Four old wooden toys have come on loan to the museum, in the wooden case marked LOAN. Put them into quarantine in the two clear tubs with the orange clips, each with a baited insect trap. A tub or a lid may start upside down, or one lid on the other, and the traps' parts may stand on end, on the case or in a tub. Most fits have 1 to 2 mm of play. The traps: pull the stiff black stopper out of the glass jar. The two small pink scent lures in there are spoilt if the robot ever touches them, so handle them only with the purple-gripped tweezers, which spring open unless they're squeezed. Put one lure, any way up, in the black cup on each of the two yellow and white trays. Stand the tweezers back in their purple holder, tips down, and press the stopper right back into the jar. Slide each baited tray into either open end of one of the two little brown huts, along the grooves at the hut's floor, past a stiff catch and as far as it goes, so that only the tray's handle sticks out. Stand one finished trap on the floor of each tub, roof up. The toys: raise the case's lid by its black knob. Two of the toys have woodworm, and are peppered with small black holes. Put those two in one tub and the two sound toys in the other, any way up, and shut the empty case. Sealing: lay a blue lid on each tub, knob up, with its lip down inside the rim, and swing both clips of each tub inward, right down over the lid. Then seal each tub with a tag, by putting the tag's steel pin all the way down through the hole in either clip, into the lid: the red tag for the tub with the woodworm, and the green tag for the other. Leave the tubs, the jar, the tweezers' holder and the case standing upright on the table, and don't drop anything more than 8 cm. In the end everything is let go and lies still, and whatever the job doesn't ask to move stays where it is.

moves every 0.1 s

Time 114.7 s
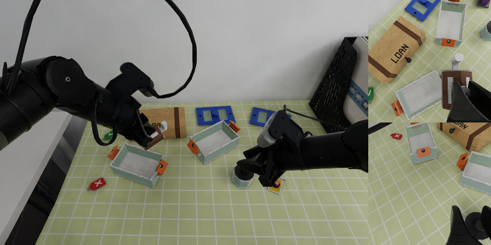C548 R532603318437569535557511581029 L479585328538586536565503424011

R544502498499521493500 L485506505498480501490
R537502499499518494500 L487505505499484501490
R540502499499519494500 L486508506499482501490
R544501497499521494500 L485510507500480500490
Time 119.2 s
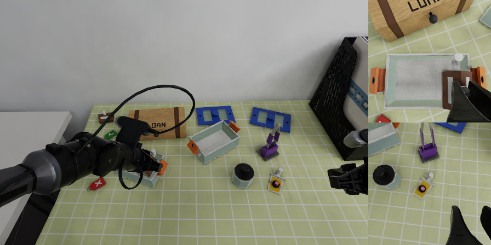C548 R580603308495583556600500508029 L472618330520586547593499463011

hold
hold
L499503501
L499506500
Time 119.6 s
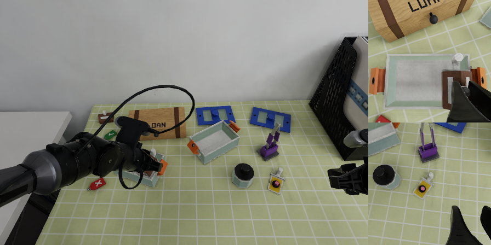C548 R580603308495583556600500508029 L472619331520586547593499464011

L499508500
L500509500
L500509501
L500509501
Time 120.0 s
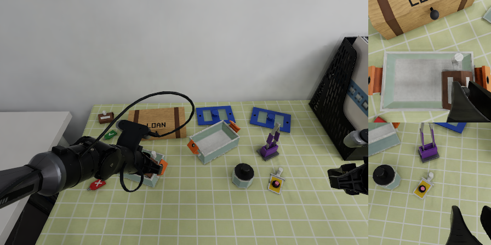C548 R580603308495583556600500508029 L471622330520586547593499464011

L500508501
L500507501501499500490
L500507500
L500508500
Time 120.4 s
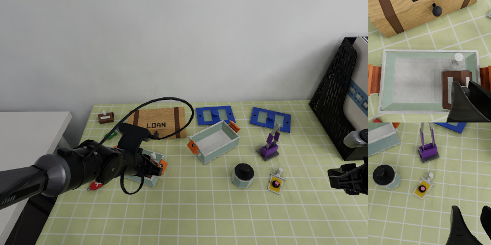C548 R580603308495583556600500508029 L471624331519586548594499465011

L501509500
L502509500
L502509500
L502508500
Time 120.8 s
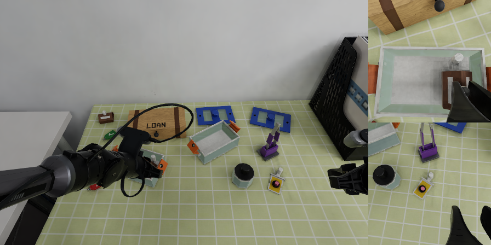C548 R580603308495583556600500508029 L471627331519586548594499466011

L502508500
L502507499
L502507499
L502507499
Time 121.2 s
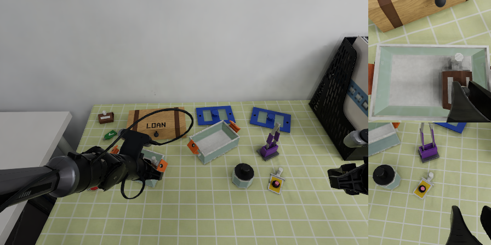C548 R580603308495583556600500508029 L471630331519586548594499466011

L502504499
L502502499
L502500499
L502500499
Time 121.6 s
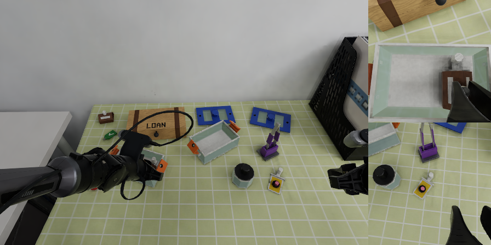C548 R580603308495583556600500508029 L471631331519585549594499466011

L502500499
L502501499
L502501499
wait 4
L500500500500499500514
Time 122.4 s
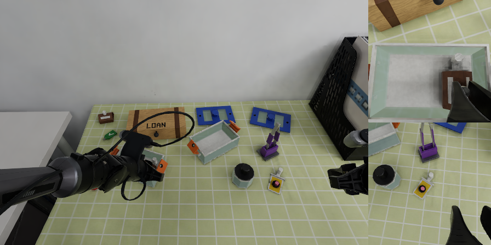C548 R580603308495583556600500508029 L471631331519585548594499465012

L500500500500500500510
L500500500500500500507
hold
hold
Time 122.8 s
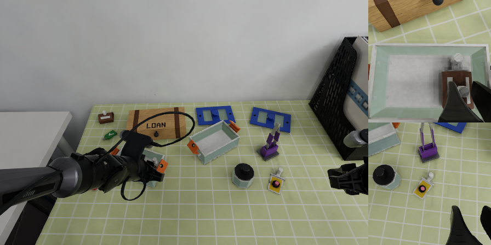C548 R580603308495583556600500508029 L471631331519585549594499465021

hold
R496508505496504500500 L498486496
R491516511491508501500 L496471492
R491516512492508501500 L496470491
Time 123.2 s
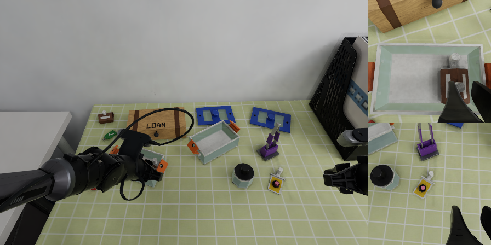C548 R579606309498586551600501503029 L471627329519585549593499464021

R490516516493510500500 L491467499499497500500
R488517518494511499500 L486464507499495500500
R489513517496511499500 L486468509499496500500
R490513516497510499500 L481479517500494500500
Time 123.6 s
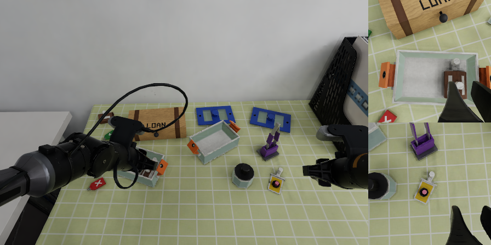C548 R576612313504590544600500490029 L468617331518586549595499468021

R490513515498510498500 L476490525499493500500
R489514516498510498500 L472496532499491500500
R492510513499508499500 L478499525499493500500
R492510513500508499500 L479500525499493500500
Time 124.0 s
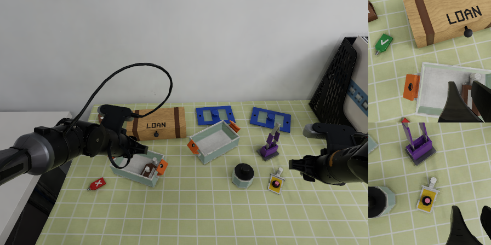C548 R574617316510591541598498480029 L460616340514586550597498476021

R490512513501508498500 L476501529499492500500
R489515515502510498500 L472501534499491500500
R491511512502508498500 L478500526499493500500
R491511513502508499500 L478500526499493500508
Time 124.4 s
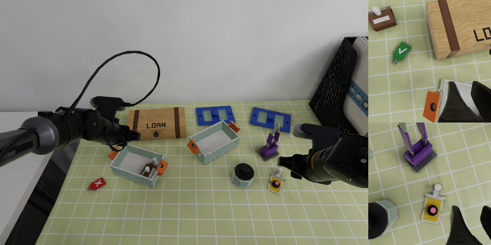C548 R572621320516590540595496470029 L453617350509586551599498485023

R490512514503508499500 L476501528499492500508
R489515515503510499500 L472502533499490500505
R491511512503508499500 L477501525499492500500
R491511513504508500500 L477500525499492500500
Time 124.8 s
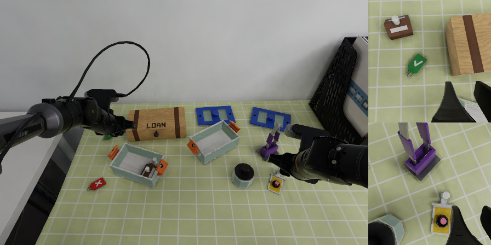C548 R569626323521589541592497460029 L446619360506586551600498493028

R490512514505508500500 L474500528499492500500
R489515515506510500500 L470501533499491500500
R491511512505507500500 L476500525499493501500
R494506508503504500500 L476500525499492501500
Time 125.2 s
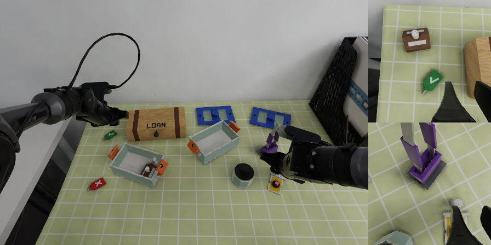C548 R567630327524587543587500451029 L439620370501586551600497502028

R497501505 L474500527499491501500
R497500503 L471500531499490500500
R498500502 L475500524499492500500
R498500502 L478499520499493500500
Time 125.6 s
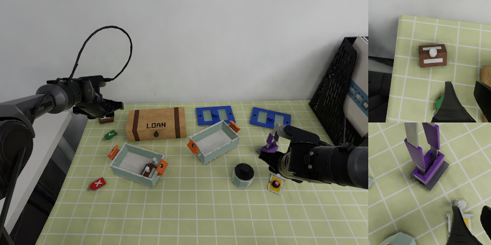C548 R566630327524587544587501451029 L432621379497586551599497510028

R498500502 L481499518499494500500
L482498517499494501500
L483498514499495501500
L485498510499496501500
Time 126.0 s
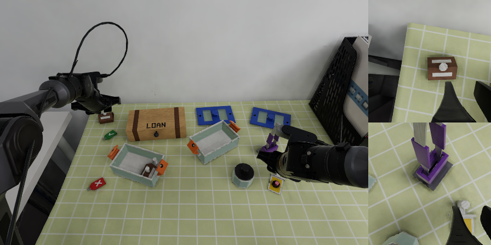C548 R565631328524587544588501452029 L428622385495586550599497515028

R502500499 L487498508500496501500
R502500499 L489497507500497500500
R502500499 L490497506500497500500
L490496506499497500500
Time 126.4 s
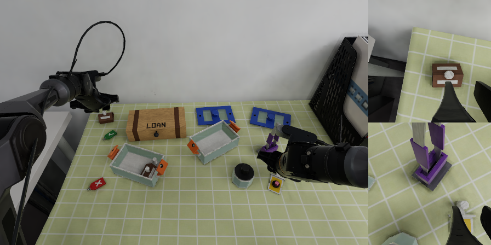C548 R566630328524586544588500452029 L426623388493586550598497517028

L490496506499497501500
L491497504
L493496502
L493496500
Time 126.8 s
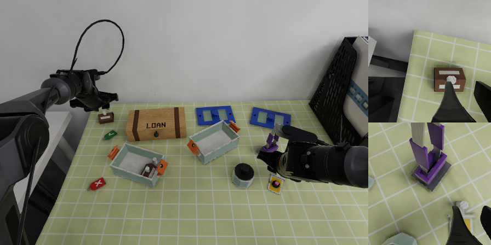C548 R566630328524586544588500452029 L425623389493586550598497519028

L494496499
L494496499
L495496499
L496496500
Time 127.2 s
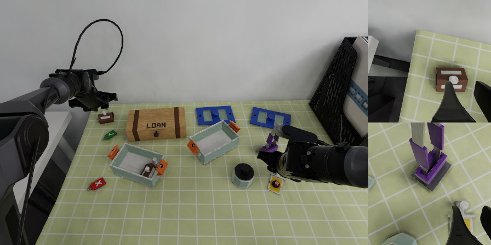C548 R566630328524586544588500452029 L424623389492587549598498520028

L497497500
L499498500
hold
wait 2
R502507502 L500505503
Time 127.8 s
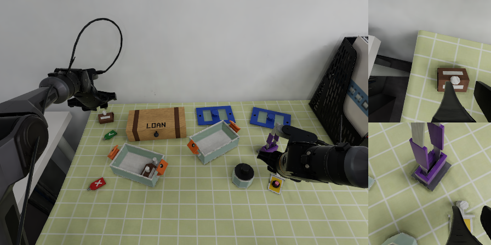C548 R566631328524586544588500452029 L423622389492587549598498520028

R504513504 L500511505
R504516504499500500500 L500514507500501500500
R503516504 L499515507
R502512503 L500510507
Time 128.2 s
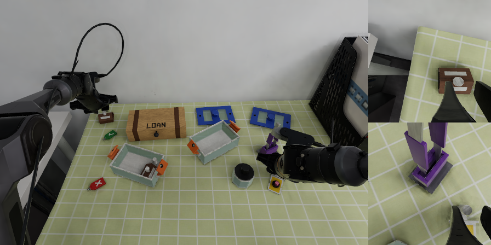C548 R567634329526586544588498452029 L423627390492588547598498520028

R502511502 L500507507
R502510502 L500506508503501500500
R503511502 L500507508503501500500
R503511502 L500508508
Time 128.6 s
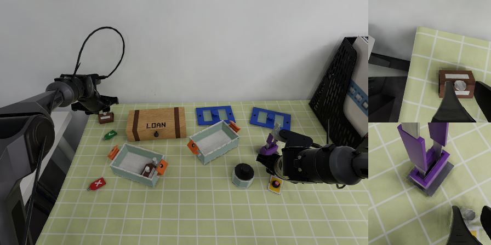C548 R567637330526586544588498452029 L423629391492587548598498520028

R502510502 L499508507
R501507501 L500505506
R501505500 L500502505
R501504499 L500500505
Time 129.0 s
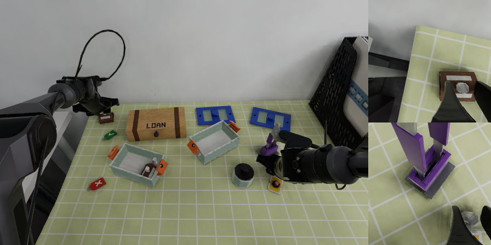C548 R568638331526586544588498452029 L423631391492587548598498520028

R501503499 L500499505
R500503499 L500499505
R500503499 L500500504
R500503499 L500500503
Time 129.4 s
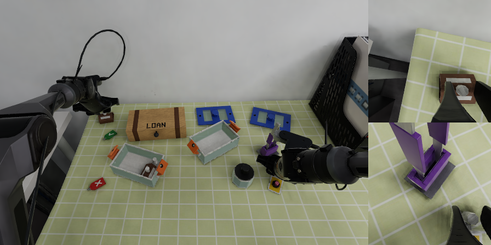C548 R568639330525586544588499452029 L423630392492587549598498520028

R500502499
hold
hold
hold
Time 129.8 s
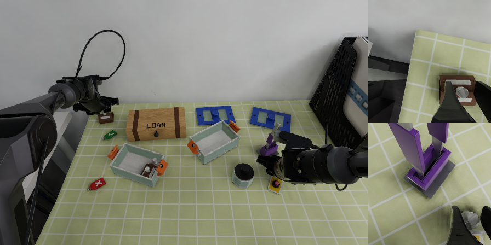C548 R568639330525587543588499452029 L423630392492586550598498519028

R500500500499501500470 L501500500500500500471
R500500500500501500470 L500500500500500500471
R500500500500501500484 L501501500500500500485
R500500500500500500489 L501501499500500500490
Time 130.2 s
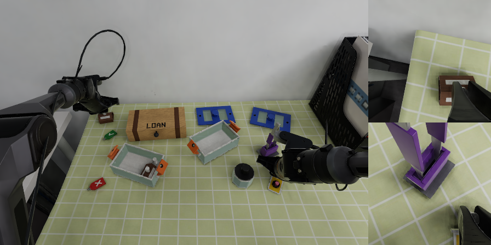C548 R568639330525587543588499452011 L423630393492586550598498519011

R500500500500500500489 L500501499500500500490
R500500500500500500489 L500501499499500500489
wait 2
R500489500 L501489498
R501477500 L501478498
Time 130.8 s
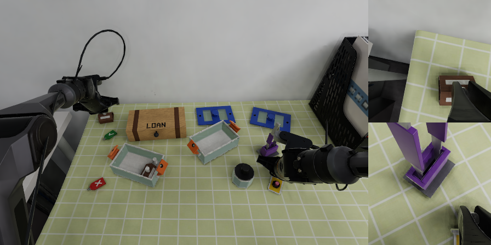C548 R568639330524587543588499452011 L423630392492587549598498519011

R498461499500498499490 L503465496
R495449499501496499490 L506453494
R488455496501490499490 L516458486501498500490
R481465493500485500490 L525467477501497499490
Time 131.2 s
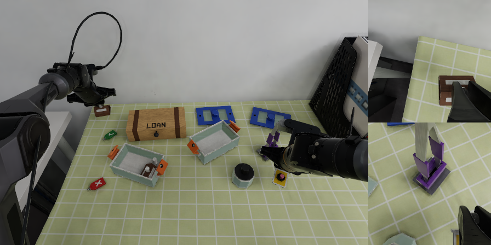C548 R566626329522587544590499457011 L424618390491586550598498521011

R478474493500483500490 L530479474500496499490
R477477493500483500490 L532485471499496499490
R476478493501482500490 L531486470499495500490
R477480494501483500490 L529486470499495500490
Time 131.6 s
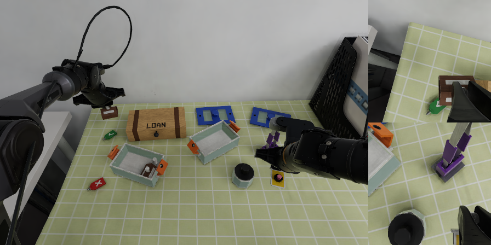C548 R559621327514588546597498474011 L434613381490587549597498525011

R477483494501483500490 L530485470499495500490
R476484493501482501490 L530485469499495500490
R476486493502482501490 L528486470499495500490
R475487493502482501490 L529486469499495500490
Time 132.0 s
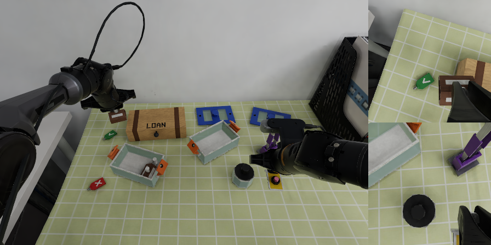C548 R553618324507588547600497492011 L444609373488587548596497529011

R474490493502482501490 L529486468499495500490
R474491493502482502490 L528486469499495501490
R473492493502481503490 L527486469500495501490
R472493493502480503490 L527486468500495501490
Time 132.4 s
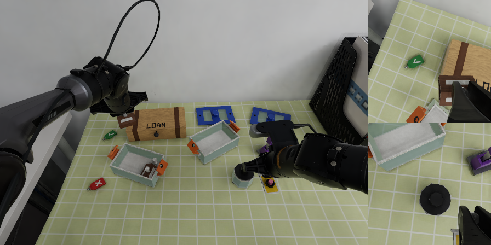C548 R547617322498588547599497510011 L454604363485587548594497534011

R473494492502481502490 L526487469499495501490
R474494491502481502490 L527487468499495501490
R474495491502481502490 L527487467499494501490
R474495491502482502490 L526487468499494501490
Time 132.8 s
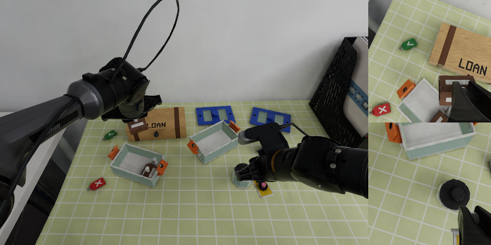C548 R540616319488588546596498529011 L464600354483587547593497538011

R471495490502479502490 L515491478499496501490
R467495488502476502490 L504494488
R464494488502474502490 L499496495
R462494488502473503490 L497496497
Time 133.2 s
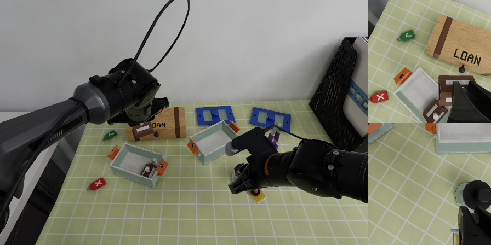C548 R531617315478588541586498552011 L468599350483587546592498539011

R461494489502473503490 L496496497
R461493489502473503490 L496496498
R461493489502473503490 L497497498
R461492489502473503490 L498498499
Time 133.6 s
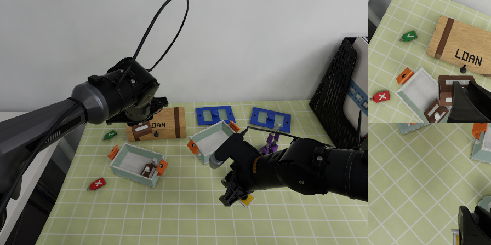C548 R521617311466589532567499574011 L467599350482587546592498540011

R461493489502473503490
R461493488502474503490
R463495487502474502490
R464496486501474501490
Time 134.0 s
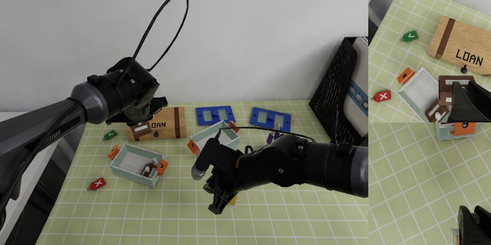C548 R510617308457588521544500590011 L467598350481587546592499540011

R465498486501473501490
R465501486500473501490
R465506485501473501490
R465509484501473501490
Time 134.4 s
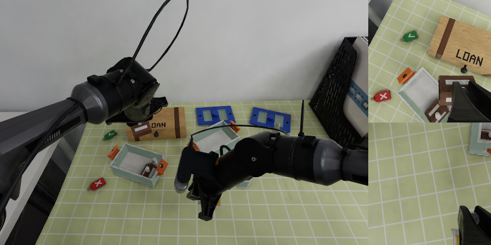C548 R499619304453588508517500599011 L467598350481587546592499540011

R467516484501475502490
R470519486500477502490
R475517488500482503490
R479514490501485502490
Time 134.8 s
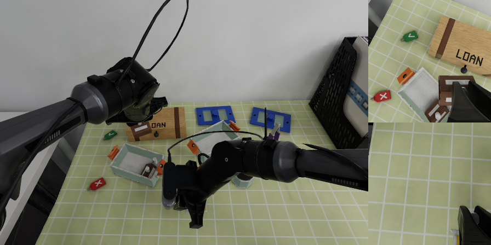C548 R491627301452588497494500600011 L467598350481587546592499540011

R482511492501488502490
R484508493501490502490
R487506494500492502490
R489503495500493502490
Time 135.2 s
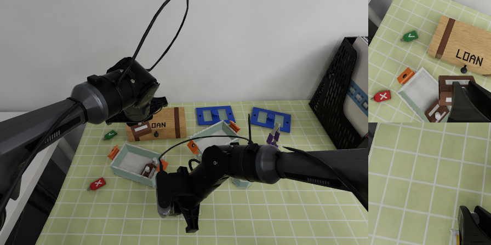C548 R488632300453588492484500599011 L467598350481587546592499540011

R490502495500494502490
R490502495500494502490
R489502495500494502490
R490502495500494502490
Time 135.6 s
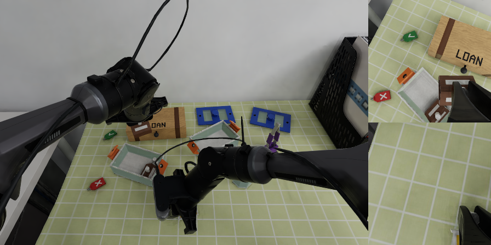C548 R486634299453588490479500598011 L467598350481587546592498540011

R491499496500496502490
R493496496500497502490
R494495497
R495494497
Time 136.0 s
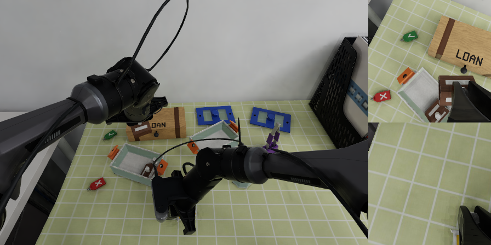C548 R485635299453587489478500597011 L467598350481587546592498540011

R495494497
R495495497
R496495498
R497497499
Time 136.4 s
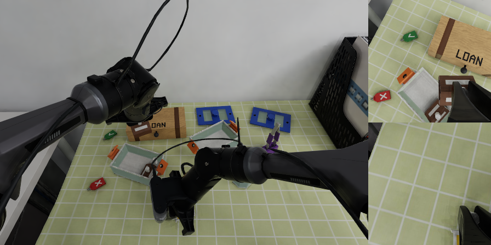C548 R484634298452587488476500597011 L467598350481587546592498540011

R499498499
hold
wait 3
R500503501
R500507501
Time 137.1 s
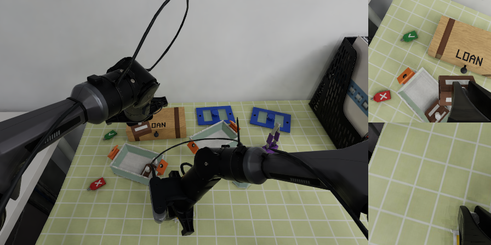C548 R484634298451587488476500597011 L467598350481587546592498540011

R500510501
R501513501501501500490
R502514501
R502515502
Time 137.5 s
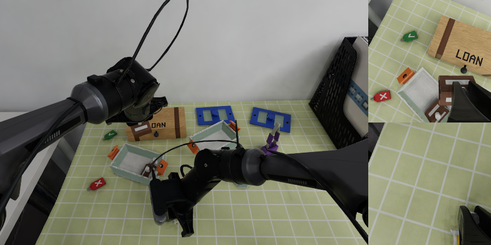C548 R483636298451586488475500597011 L467598350481587546592498540011

R502514502
R502512502
R503509501
R503508501
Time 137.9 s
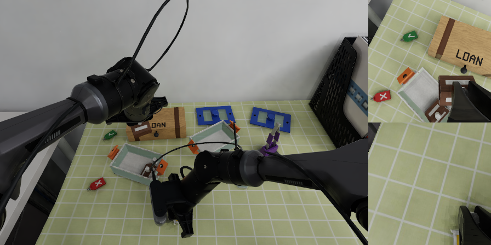C548 R483637298451586488475500597011 L467598350481587546592498540011

R503507501
R503507501
R503507501
R502506501
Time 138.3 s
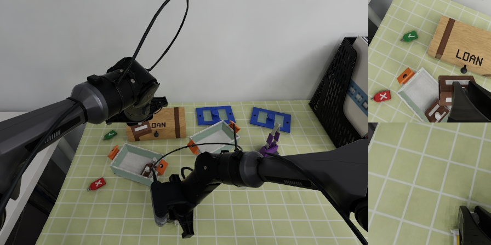C548 R484638298451586488476500597011 L467598350481587546592498540011

R501504501
hold
hold
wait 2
R500500500500500500514
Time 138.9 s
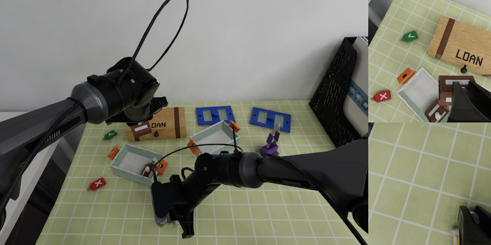C548 R484639298451587489476499597012 L467598350481587546592498540011

R500500500500501500514
R500500500500500500511
hold
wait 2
R505485501
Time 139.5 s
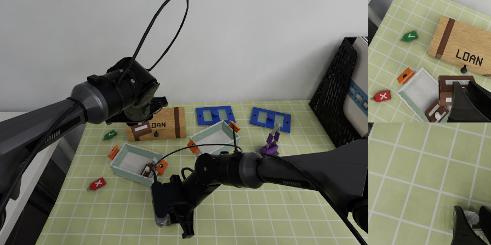C548 R484639298451587489476499597023 L467598350481587546592498540011

R509471502
R509469503500501500500
R515465505500502499500
R519463508500504499500
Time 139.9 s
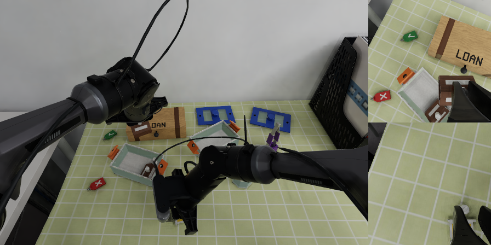C548 R486630298451586490478499597023 L467598350481587546592498540011

R520463509500505499500
R528469511500509499500 L511505492500503500490
R535476514500512499500 L522511484500507500490
R541480516500515499500 L529516477500510500490
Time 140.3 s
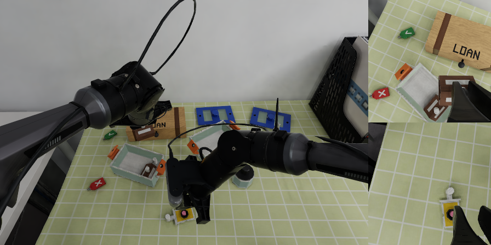C548 R494621302450586495488499599023 L470600347483587546593499536011

R530487512500511499500 L522513484500508499490
R530487512500511499500 L523513485501508499490
R534486514500513499500 L526513483501509499490
R541483517500516499500 L531516479501510499490
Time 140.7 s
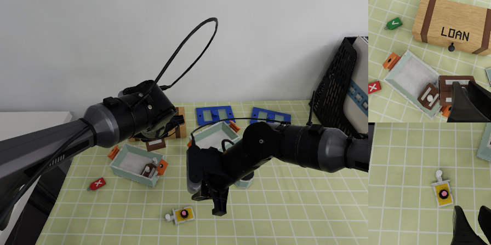C548 R504616306450586502502499600023 L478603340487587548596500527011

R530487512500511499500 L523513485500508499490
R530487511500511499500 L523513485500508499490
R534486512500512499500 L525514482501509499490
R541484515499515499500 L531517478501511499490
